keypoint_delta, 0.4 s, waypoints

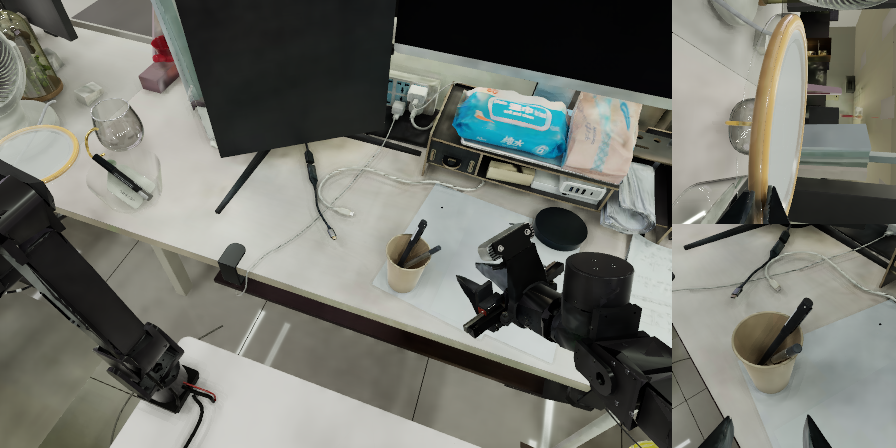R 195 558 349, -48 48 73, 83 0 55, 34. L -567 601 557, -12 16 98, 3 -99 17, 6. Camera 726, 0 78 62, 100 0 0

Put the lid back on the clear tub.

R500500500496500498504500502 L565504510538509500535497501
